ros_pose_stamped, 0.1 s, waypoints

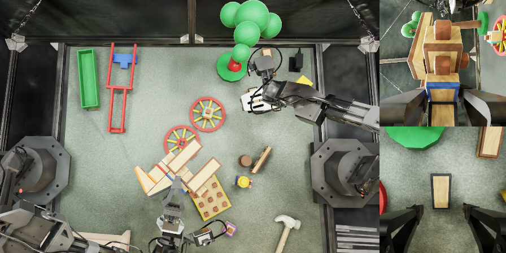R 214 -213 43, 17 3 -99, 26 -97 1, 57. L -20 29 187, 97 -24 0, 2 8 -100, 31. Camera 14 -3 861, 15 1 -99, 1 -100 0
right_pose: {position: {x: 0.2140, y: -0.2128, z: 0.0432}, orientation: {x: -0.988, y: -0.130, z: -0.085, w: 0.006}}
right_gripper: {position: 0.0569}
left_pose: {position: {x: -0.0204, y: 0.0294, z: 0.1867}, orientation: {x: -0.414, y: 0.573, z: -0.539, w: 0.458}}
left_gripper: {position: 0.0308}

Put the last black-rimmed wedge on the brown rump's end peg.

right_pose: {position: {x: 0.2149, y: -0.2117, z: 0.0300}, orientation: {x: -0.988, y: -0.128, z: -0.083, w: 0.008}}
right_gripper: {position: 0.0579}
left_pose: {position: {x: -0.0204, y: 0.0292, z: 0.1866}, orientation: {x: -0.415, y: 0.574, z: -0.537, w: 0.457}}
left_gripper: {position: 0.0000}
